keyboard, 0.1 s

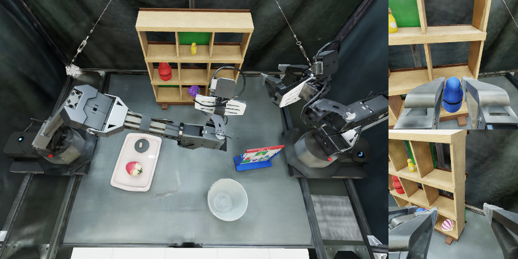R 236 410 400, -52 17 84, 85 2 52, 60. L 99 501 424, 17 17 97, 98 -1 -17, 21. Camera 723, 1 89 46, 100 -2 0

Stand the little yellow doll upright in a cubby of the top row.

L> r1 w3 x21
